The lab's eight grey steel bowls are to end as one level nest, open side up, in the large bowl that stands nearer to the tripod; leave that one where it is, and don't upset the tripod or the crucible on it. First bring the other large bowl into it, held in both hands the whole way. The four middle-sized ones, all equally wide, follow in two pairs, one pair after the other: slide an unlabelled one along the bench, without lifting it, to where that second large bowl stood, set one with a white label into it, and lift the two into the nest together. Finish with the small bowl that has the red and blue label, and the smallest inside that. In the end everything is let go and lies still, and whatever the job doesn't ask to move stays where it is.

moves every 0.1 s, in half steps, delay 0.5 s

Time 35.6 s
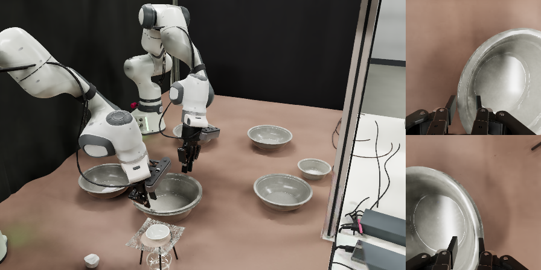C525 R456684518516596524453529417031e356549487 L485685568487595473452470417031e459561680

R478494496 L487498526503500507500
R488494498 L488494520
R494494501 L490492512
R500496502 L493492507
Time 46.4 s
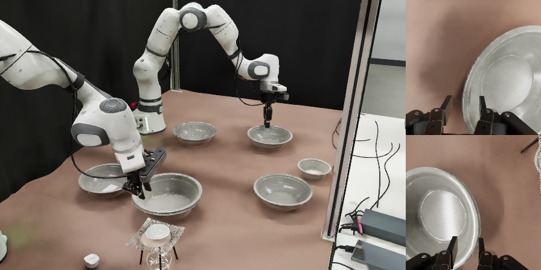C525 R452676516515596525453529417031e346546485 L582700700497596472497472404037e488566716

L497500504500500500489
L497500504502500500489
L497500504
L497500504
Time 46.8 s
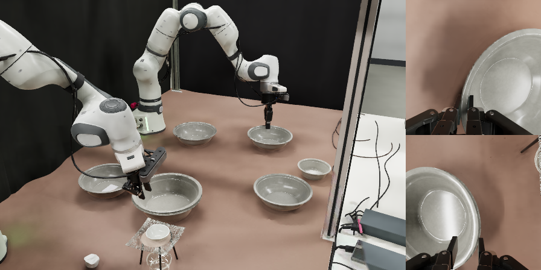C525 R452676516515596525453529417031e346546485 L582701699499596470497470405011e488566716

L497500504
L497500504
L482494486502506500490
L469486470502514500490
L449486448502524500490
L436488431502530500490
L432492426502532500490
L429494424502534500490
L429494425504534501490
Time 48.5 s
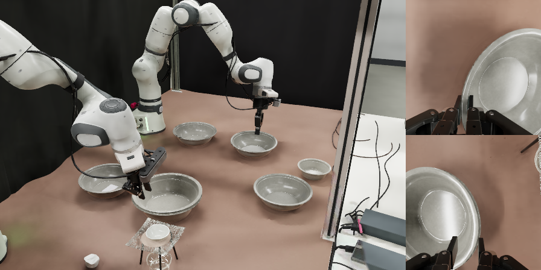C525 R452676516515596525453529417031e346546485 L565700676490595471469469410011e481561712

L429496436504534499490
L432498438502532498490
L428498440502532498490
L426498441502534500490
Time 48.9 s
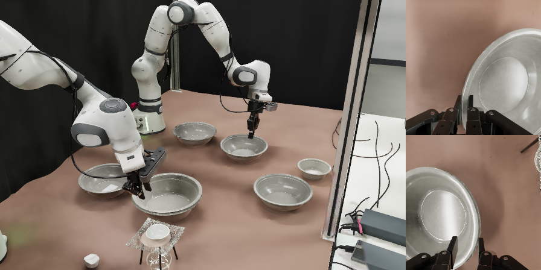C525 R452676516515596525453529417031e346546485 L556700667487595472458469415011e478559709

L427496446504534499490
L424496447504534499490
L420496448504534499490
L421496453502534498490
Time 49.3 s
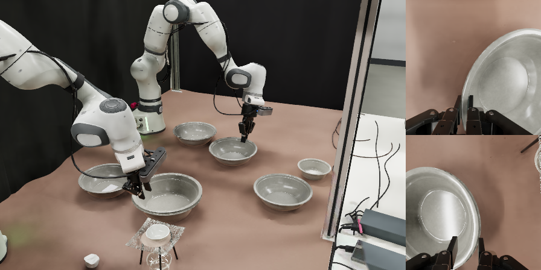C525 R452676516515596525453529417031e346546485 L547700656483595474445469422011e475558707

L418496458502534498490
L415496464502534498490
L416496468502532498490
L411494473502534498490
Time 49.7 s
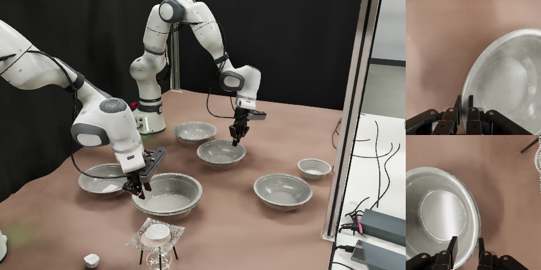C525 R452676516515596525453529417031e346546485 L536700647479595478434470431011e473557704

L409494477502534498490
L410494481502534498490
L408494489502534498490
L405494496503532496490
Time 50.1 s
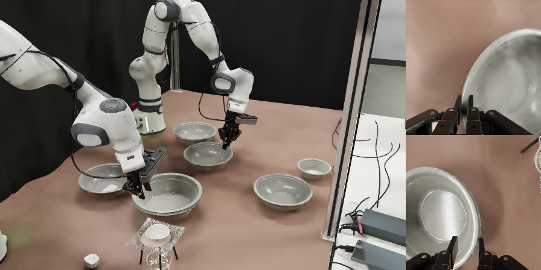C525 R452676516515596525453529417031e346546485 L524700640476595481424469443011e469556702

L408494501503532496490
L407492509503530496490
L404492514503530496490
L408492515500530498490
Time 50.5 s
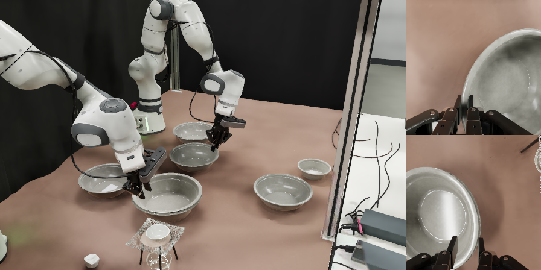C525 R452676516515596525453529417031e346546485 L510700635473595485416469455011e465554701

L409492519500528498490
L408490521498526498490
L415490521498524498490
L423488518498520498490
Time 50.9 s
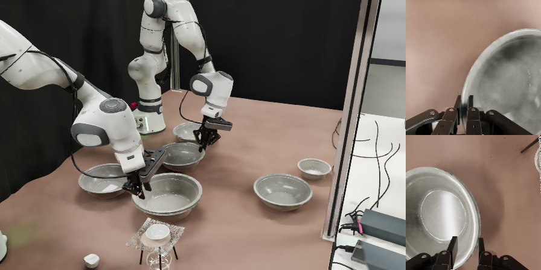C525 R452676516515596525453529417031e346546485 L495701635471595490410469469011e459551701

L449488511498514500490
L471488503498508500490
L486488497
L491490492
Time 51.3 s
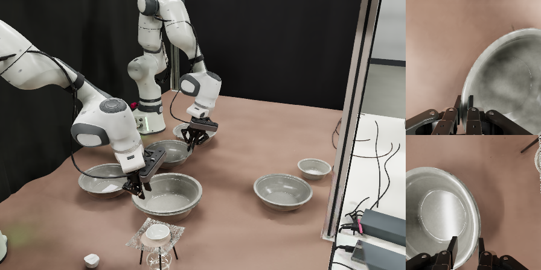C525 R452676516515596525453529417031e346546485 L482701638470595495407470481011e452549702

L492490490498502500525
L492490490498502500525
L494492491498502500524
L496490491498500502515
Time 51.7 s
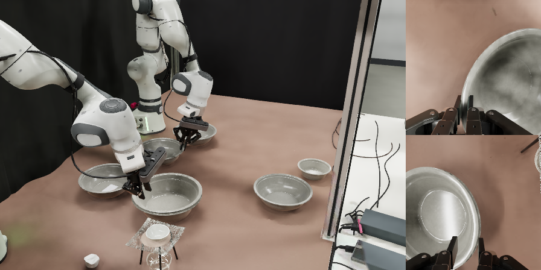C525 R452676516515596525453529417031e346546485 L476701641471596497406471486011e448548704

L501492494498500500507
L503494496
L504496501
hold
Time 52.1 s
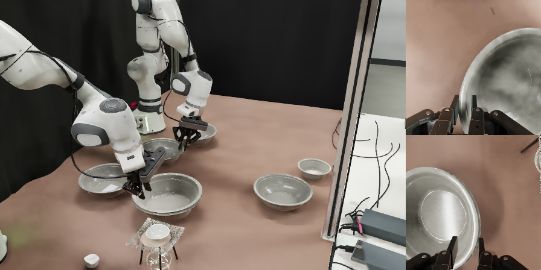C525 R452676516515596525453529417031e346546485 L476701641471596497405471487024e447548704

hold
hold
hold
hold
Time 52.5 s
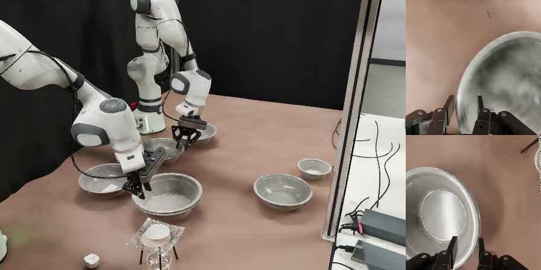C525 R452676516515596525453529417031e346546485 L475699640471596496405471488035e446547704

L502484500
L508468501
L519448506499496504509
L529432509499492504509
L536436523499482508507
L541448532498476510500
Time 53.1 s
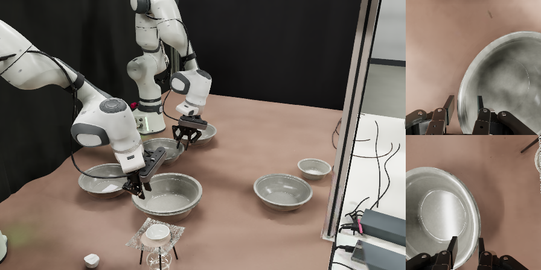C525 R452676516515596525453529417031e346546485 L476699640471596496405471487035e445547705

L534464533498478510500
L531476532498480510500
L525484529498482510500
L521488526499484508500
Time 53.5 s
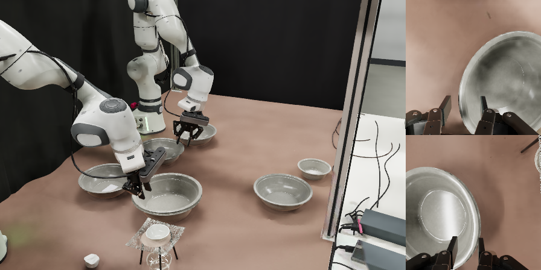C525 R452676516515596525453529417031e346546485 L478692641469595495406469484045e442546708

L520490526499486506500
L518490524499486506500
L513492519499490504500
L513492519499490504500
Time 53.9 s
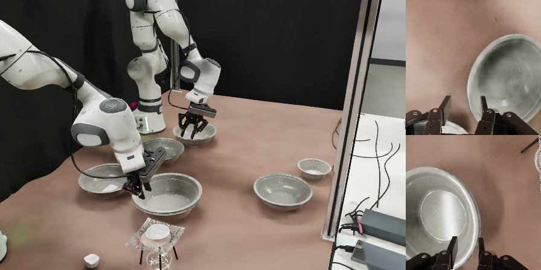C525 R452676516515596525453529417031e346546485 L482688645466594491410465475045e439545712

L513492519499490504500
L514492521499490504500
L514494521499492504500
L511496516500494502500
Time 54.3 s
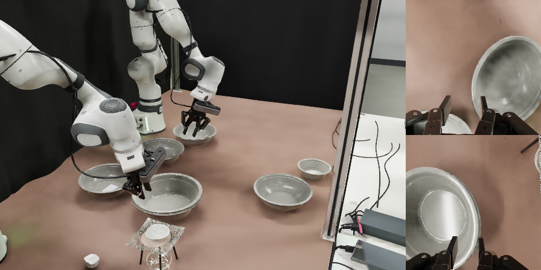C525 R452676516515596525453529417031e346546485 L484686648464592487413462470045e439545713

L508498512
L506498509
L504500509
L504500509
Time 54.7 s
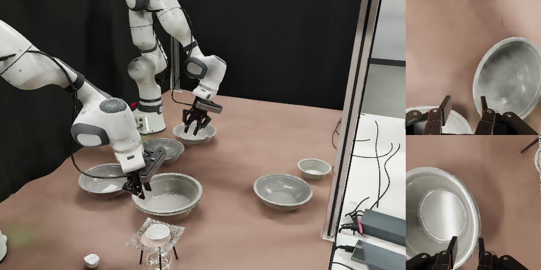C525 R452676516515596525453529417031e346546485 L485685650463591485415460466045e438545714

L505500507
L503500505
hold
hold
hold
